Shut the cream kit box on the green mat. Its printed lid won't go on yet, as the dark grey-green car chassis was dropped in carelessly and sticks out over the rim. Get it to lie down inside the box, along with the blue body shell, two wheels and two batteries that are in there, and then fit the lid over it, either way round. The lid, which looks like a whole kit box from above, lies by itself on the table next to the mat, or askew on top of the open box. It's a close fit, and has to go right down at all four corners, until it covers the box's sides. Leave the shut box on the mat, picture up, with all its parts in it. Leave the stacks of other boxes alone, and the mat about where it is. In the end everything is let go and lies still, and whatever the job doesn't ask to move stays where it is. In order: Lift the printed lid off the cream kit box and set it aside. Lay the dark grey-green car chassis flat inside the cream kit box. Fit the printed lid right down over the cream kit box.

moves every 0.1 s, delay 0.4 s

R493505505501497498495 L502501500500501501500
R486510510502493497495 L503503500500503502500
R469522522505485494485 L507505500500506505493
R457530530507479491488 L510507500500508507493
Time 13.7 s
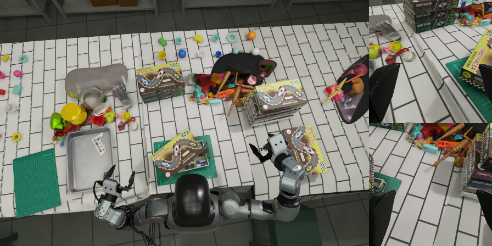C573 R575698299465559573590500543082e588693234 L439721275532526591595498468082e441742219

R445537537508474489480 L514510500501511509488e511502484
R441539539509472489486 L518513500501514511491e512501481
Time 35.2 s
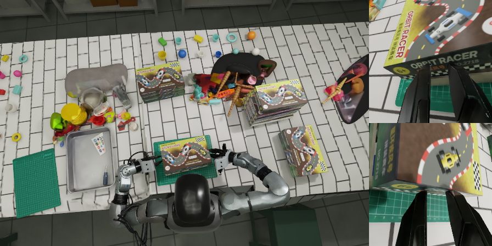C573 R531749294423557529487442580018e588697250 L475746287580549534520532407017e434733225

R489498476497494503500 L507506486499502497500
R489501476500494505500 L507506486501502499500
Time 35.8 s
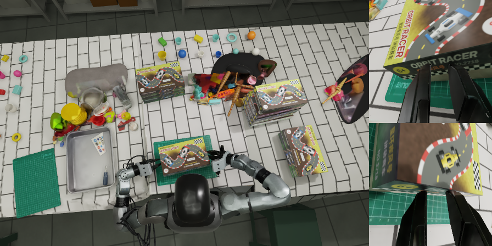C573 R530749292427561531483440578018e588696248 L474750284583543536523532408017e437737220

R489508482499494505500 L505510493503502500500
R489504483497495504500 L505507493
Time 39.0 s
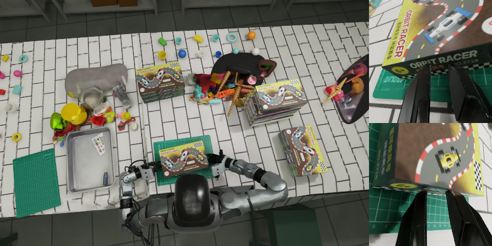C573 R530758290424556533483434573018e589700252 L473757283582542538519542411017e440741219

R507469497496501502500 L497483496499499497500
R502477494496500502500 L499492498499499497500
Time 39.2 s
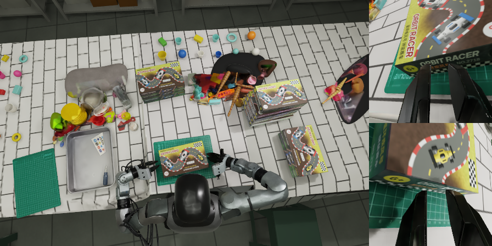C573 R532756292425556535482432571018e589699250 L470752282582543538519542411017e438738219

R500489494496499502500 L500499498
R500496495496500502500 L500502498498499498500
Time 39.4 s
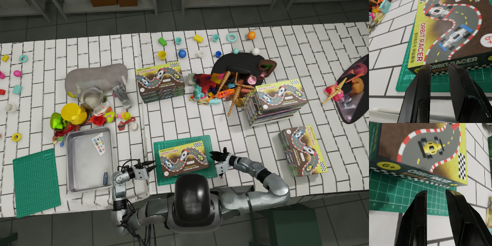C573 R536750293426557536482432571018e589696247 L468746282582544537519541411017e436734218

R499502495496500502500 L500502497
R500503497497501501500 L500502497
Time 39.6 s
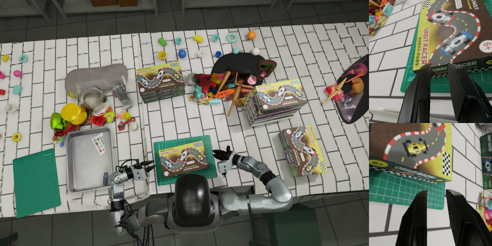C573 R536745293426557535482432571018e589693243 L468744282582542538519542411017e435732218

R500503497497501501500 L500502498
R500504497497501501500
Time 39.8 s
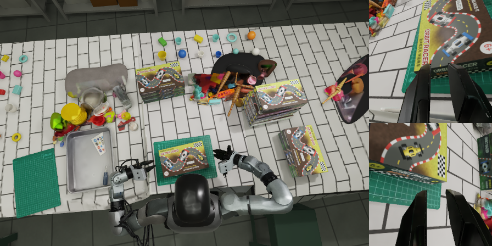C573 R536744293425557534481432571018e588693243 L468744282582542538519542411017e435732218

R500503497497501501500
R500503497
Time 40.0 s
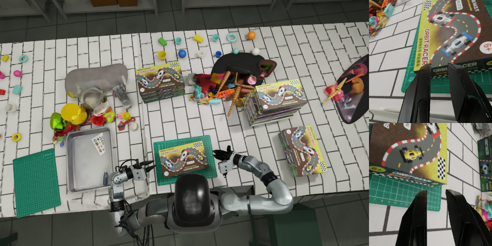C573 R536744293425556534482432571018e588693243 L468744281582542538520541411017e435732218

R500502498
hold
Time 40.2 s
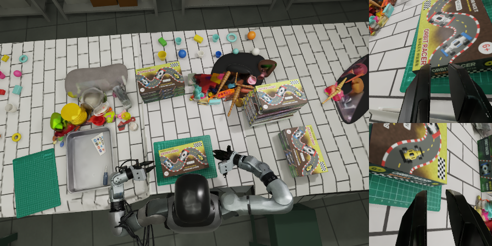C573 R536744292425556534482433572018e588693243 L468744281582542538520541411017e435732217

hold
hold
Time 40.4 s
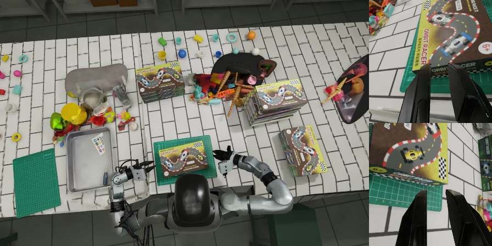C573 R536744292425557534483433573018e589693243 L468744281583542538521541411017e435732217

hold
hold
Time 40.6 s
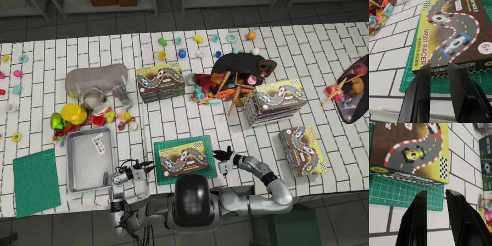C573 R536744292425557534483434573018e589693243 L468744281583542538521540411017e435732217

hold
hold
